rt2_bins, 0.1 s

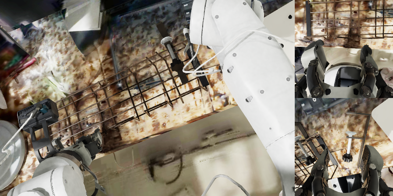R 533 -238 66, 41 3 -91, -36 -91 -19, 65. L 399 97 100, 63 8 -77, 12 -99 0, 68. Camera 80 -238 853, 43 21 -88, -19 -93 -31

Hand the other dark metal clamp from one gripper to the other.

0 130 123 126 131 128 123 107 129 128 128 129 128 128 112
